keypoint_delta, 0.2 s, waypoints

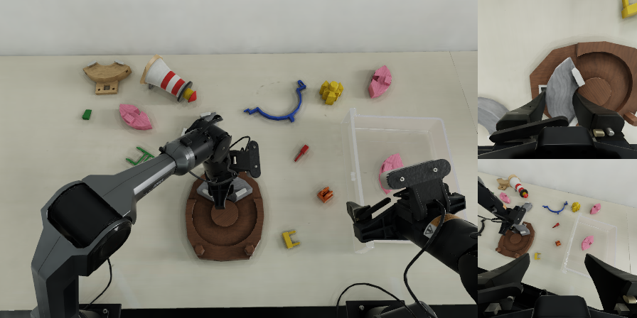R 232 551 181, -17 79 59, 96 -1 28, 98. L -34 787 300, 8 100 0, 2 0 -100, 46. Camera 834, 0 91 42, 100 0 0

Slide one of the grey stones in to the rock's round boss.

R500500500500500500500500500 L500504500498500510499500488
